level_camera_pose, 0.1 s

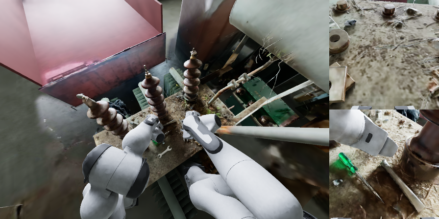R 137 750 183, -53 84 11, 20 0 98, 52. L -145 943 212, -40 79 46, 76 1 65, 18. Camera 962, 0 92 39, 100 0 0
R534687296447584511520500598052 L464736303460579546576501565018

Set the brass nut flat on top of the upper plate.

R534687296447584511520500598053 L461726299460580545576501565011
